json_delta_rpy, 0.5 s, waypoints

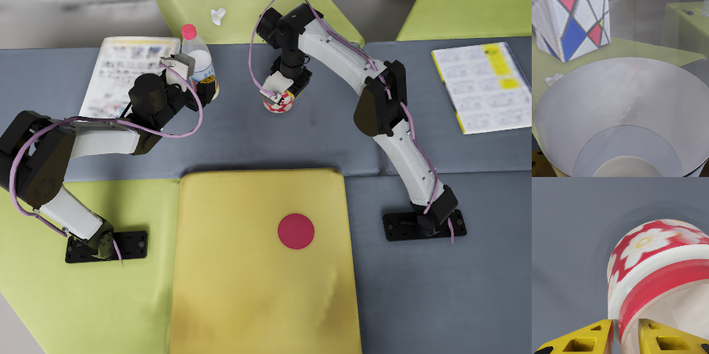R 382 -89 90, 3 2 -100, 67 74 3, 14. L 392 141 171, 82 -55 -19, -56 -83 0, 66. Camera -191 0 885, 38 -1 -93, -7 -100 -2

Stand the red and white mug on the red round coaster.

{"right": {"position": {"x": -2.7, "y": -2.6, "z": 13.6}, "rotation": {"roll": 0.5, "pitch": -0.9, "yaw": -0.4}, "grip": 0.00}, "left": {"grip": 0.59}}
